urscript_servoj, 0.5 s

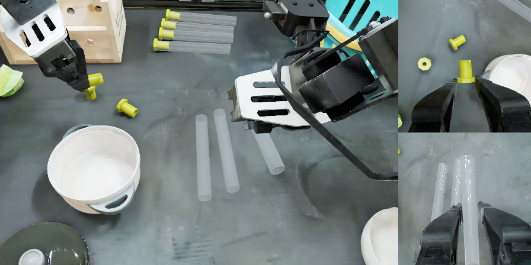R joints 10 5 31 -40 49 116, 30 -85 77, 45 28 -85, 24 -95 -19, 18. L joints 14 -13 41 2 42 -21, 78 158 105, 10 -33 -94, -84 -53 10, 21. Camera -266 1 426, 62 -2 -78, 0 -100 2
servoj([0.1768, 0.0798, 0.5445, -0.7056, 0.8479, 2.0280]) # right
rq_move(182) # right
servoj([0.2420, -0.2328, 0.7187, 0.0309, 0.7264, -0.3734]) # left
rq_move(174) # left

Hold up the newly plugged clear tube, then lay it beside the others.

servoj([0.0790, -0.0918, 0.6281, -0.6316, 0.7039, 1.4942]) # right
rq_move(255) # right
servoj([0.3069, -0.0980, 0.4476, -0.1815, 0.9259, -0.1338]) # left
rq_move(255) # left
